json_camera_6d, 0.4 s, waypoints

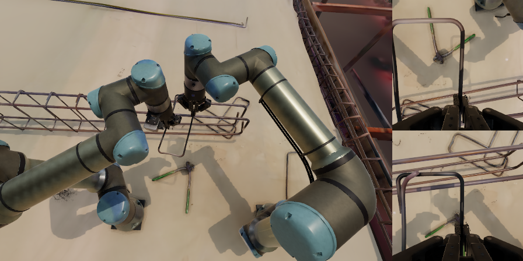R -10 -73 788, -5 51 86, 98 17 -5, 6. L -113 -22 759, 2 38 92, -97 -23 12, 6. Camera 1030, 1 -50 -86
{"right": {"position": [-0.010, -0.073, 0.788], "rotation": [0.172, -0.843, 0.510, 0.984, 0.172, -0.049], "gripper": 0.006}, "left": {"position": [-0.113, -0.022, 0.759], "rotation": [-0.255, 0.894, -0.368, -0.967, -0.228, 0.116], "gripper": 0.006}}

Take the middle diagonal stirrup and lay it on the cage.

{"right": {"position": [-0.010, -0.073, 0.788], "rotation": [0.171, -0.843, 0.511, 0.984, 0.170, -0.048], "gripper": 0.028}, "left": {"position": [-0.113, -0.021, 0.759], "rotation": [-0.255, 0.894, -0.369, -0.967, -0.228, 0.115], "gripper": 0.000}}
